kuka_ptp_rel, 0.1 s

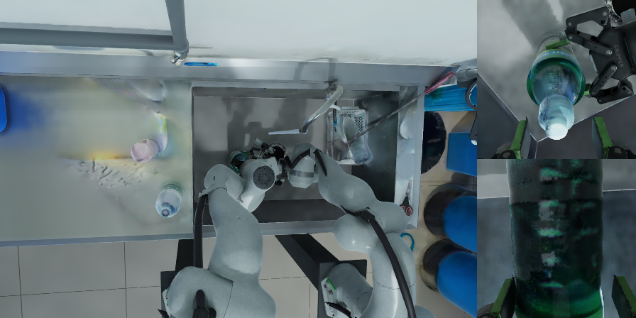R joints 11 82 9 -92 108 118 3, 455 78 115, 13 94 -31, -99 13 0, 88. L joints -15 38 -8 -130 18 164 -9, 452 81 264, -2 0 -100, -49 -87 1, 61. Camera 598 285 1506, -9 -14 -99, 0 -99 14

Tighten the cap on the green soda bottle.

R: PTP_REL {A1 0.26, A2 0.07, A3 -0.17, A4 0.01, A5 0.55, A6 -0.41, A7 -0.03}
L: PTP_REL {A1 -0.02, A2 0.02, A3 -0.01, A4 0.05, A5 -0.02, A6 -0.04, A7 -0.01}
L: GRIP(61.7)
